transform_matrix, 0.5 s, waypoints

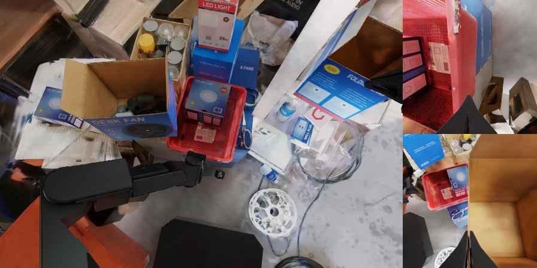R 643 -237 552, 31 65 -69, 91 -42 2, 2. L 470 126 154, 36 -5 -93, -93 8 -36, 0. Camera 349 86 976, 27 5 -96, 17 -99 0
right matrix: 0.277 0.910 0.310 0.643 0.636 -0.415 0.650 -0.237 0.720 0.017 -0.694 0.552; gripper: 0.002
left matrix: -0.091 -0.928 0.360 0.470 -0.996 0.076 -0.054 0.126 0.023 -0.364 -0.931 0.154; gripper: 0.000

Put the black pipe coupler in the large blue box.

right matrix: 0.301 0.898 0.320 0.650 0.625 -0.439 0.646 -0.237 0.720 0.005 -0.693 0.545; gripper: 0.000
left matrix: -0.087 -0.935 0.344 0.475 -0.996 0.081 -0.031 0.127 0.002 -0.345 -0.939 0.112
